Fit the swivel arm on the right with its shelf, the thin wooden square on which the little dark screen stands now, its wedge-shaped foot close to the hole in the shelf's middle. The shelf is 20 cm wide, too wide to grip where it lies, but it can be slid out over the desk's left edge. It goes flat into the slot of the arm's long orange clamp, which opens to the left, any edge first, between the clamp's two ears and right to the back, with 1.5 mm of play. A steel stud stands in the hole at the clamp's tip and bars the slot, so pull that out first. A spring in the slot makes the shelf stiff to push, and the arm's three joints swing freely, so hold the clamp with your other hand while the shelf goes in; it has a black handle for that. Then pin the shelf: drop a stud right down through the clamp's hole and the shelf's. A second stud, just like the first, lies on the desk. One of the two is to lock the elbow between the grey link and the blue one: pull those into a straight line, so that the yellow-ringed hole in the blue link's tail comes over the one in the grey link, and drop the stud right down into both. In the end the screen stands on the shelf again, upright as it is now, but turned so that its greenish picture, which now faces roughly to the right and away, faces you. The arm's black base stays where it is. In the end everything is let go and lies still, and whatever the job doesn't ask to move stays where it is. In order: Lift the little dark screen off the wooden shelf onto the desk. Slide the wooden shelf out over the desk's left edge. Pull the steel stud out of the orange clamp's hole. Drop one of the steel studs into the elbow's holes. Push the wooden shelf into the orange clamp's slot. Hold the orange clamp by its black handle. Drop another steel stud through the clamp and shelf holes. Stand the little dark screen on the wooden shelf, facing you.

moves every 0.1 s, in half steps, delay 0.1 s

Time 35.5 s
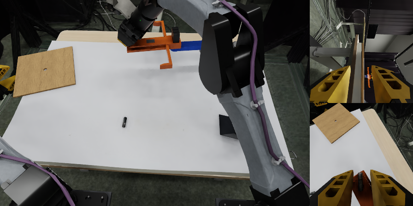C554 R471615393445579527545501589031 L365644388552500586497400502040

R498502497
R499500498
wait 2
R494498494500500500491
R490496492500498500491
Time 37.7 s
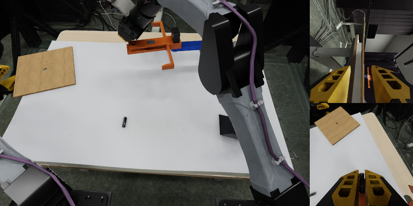C554 R470612393444578528544500590008 L365644388552500586497400502040

R531396441514514507493
R544414411513526506493
R549430403516536506493
R557456393513544506493
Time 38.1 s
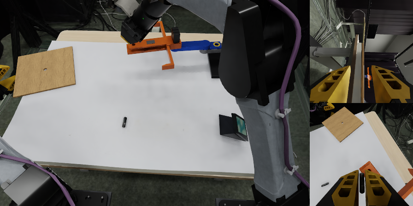C554 R474607383445579529547501588008 L365644388552500586497400502040

R560468398512548507493
R564472405512552507493
R567476406511554505493
R568482403511556505493
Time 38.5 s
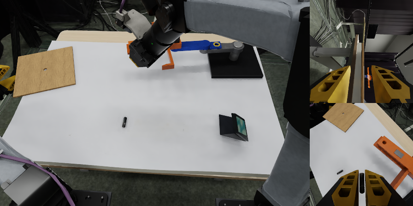C554 R484607358453581536564502577008 L365644388552500586497400502040

R568490400511556505493
R566512411512552507493
R562530426514548510493
R551554454517538515493
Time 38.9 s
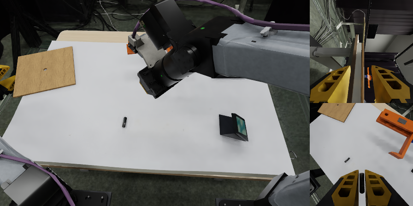C554 R491608340461581543576502565008 L365644388552500586497400502040

R538566475522532519493
R524568496527524523493
R509562506532518527493
R500536519531514525493
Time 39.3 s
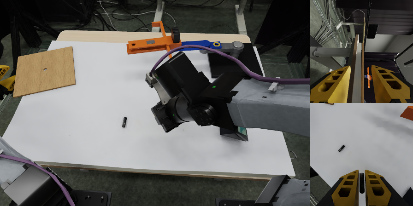C554 R499627328465581548583503555008 L365644388552500586497400502040

R495514525529512522493
R493500529522510515493
R499510520513508506493
R508520512506508498493
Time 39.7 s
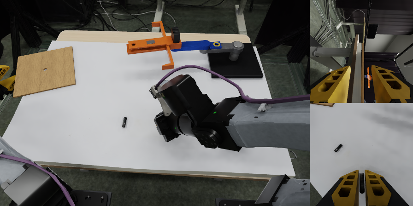C554 R498633328461575554584505554008 L365644388552500586497400502040

R514528507501508494493
R515520505504508495493
R515510505506508498493
R514500507508508502493
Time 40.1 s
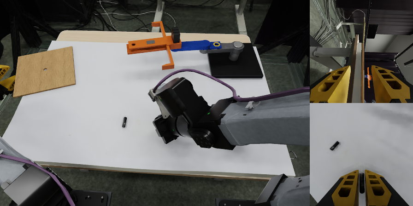C554 R498636328463577552584504554008 L365644388552500586497400502040

R514500507507508500493
R514500507507508500493
R514500507507508500493
R513498506507508500493
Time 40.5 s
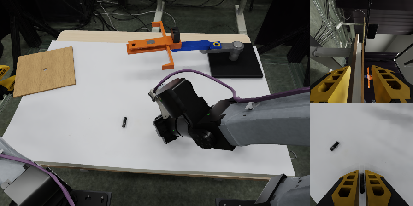C554 R498637329463577552584504554008 L365644388552500586497400502040

R509494506506506501493
R503490508506504501493
R499490506
R499492503
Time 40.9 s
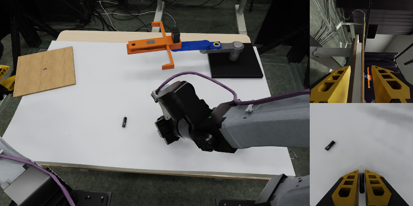C554 R500638329465576555586502551008 L365644388552500586497400502040

R498494501
R499496498
hold
hold
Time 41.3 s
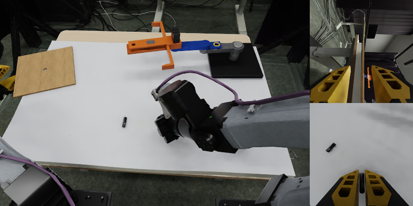C554 R500636330465575556586502551008 L365644388552500586497400502040

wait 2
R502506499
R506512498496500498493
R506516498495500496493
R506520498494500494493
R505524497493500493493
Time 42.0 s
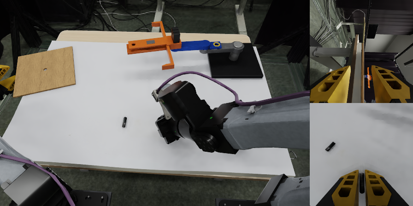C554 R500637329465575556586502551008 L365644388552500586497400502040

R506530494492500491493
R508534495490500492493
R508534495490500492493
R507528496493500493493
R504524495493500493493
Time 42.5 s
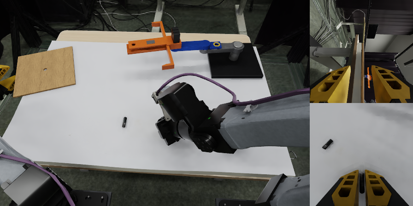C554 R501639329467577555586501551008 L365644388552500586497400502040

R528522474481500482529
R552524452467500469529
R559516440448500457522
R553494442436500454500
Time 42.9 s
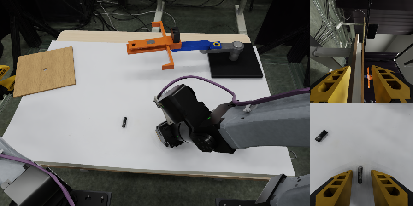C554 R504642325473583549586498551036 L365644388552500586497400502040

R534478456434500457500
R534484456429502458500
R542500451423502455500
R541498446423502455500
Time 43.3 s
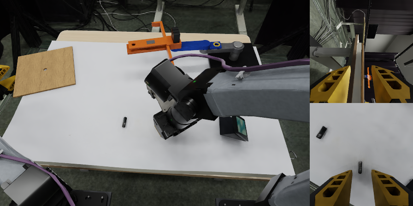C554 R504635325486594530586497551036 L365644388552500586497400502040

R538490449422502458500
R534484449422500458500
R531488456425500458500
R525490462426500460500
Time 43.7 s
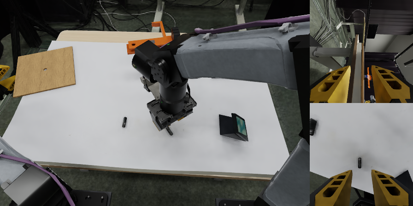C554 R503633327501600506587496550036 L365644388552500586497400502040

R518502469433500467500
R513512477442500474500
R513520480451500480500
R511524481459498484500
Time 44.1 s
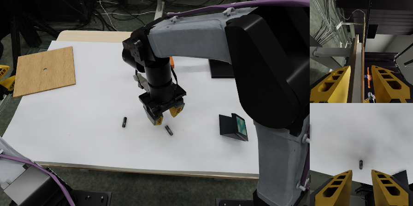C554 R501635330511598487587497550036 L365644388552500586497400502040

R515522478465498487500
R517518475469500489500
R522516471471500488500
R522516469470500486500
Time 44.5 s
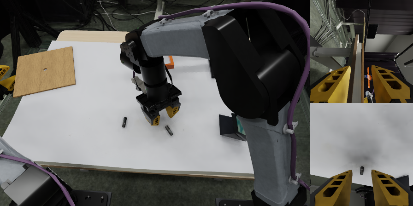C554 R499638331513597482586498551036 L365644388552500586497400502040

R524516467470500486500
R524518467470502486500
R526516466470502486500
R526516466470502486500
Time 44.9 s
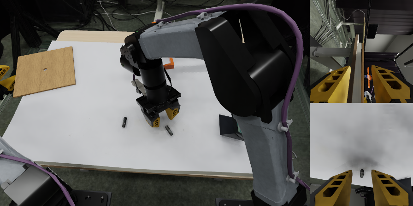C554 R499641331515597479586498551036 L365644388552500586497400502040

R526512466471502485500
R525506469472502487500
R523502470473502489500
R523500470473502489500
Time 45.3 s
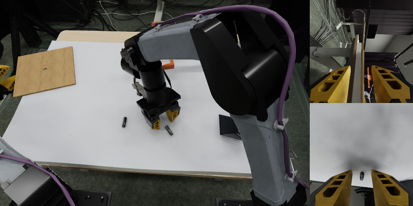C554 R500643330516596478586497551036 L365644388552500586497400502040

R523500470473502489500
R523500470473502489500
R524498467476500489500
R524496467479500490500
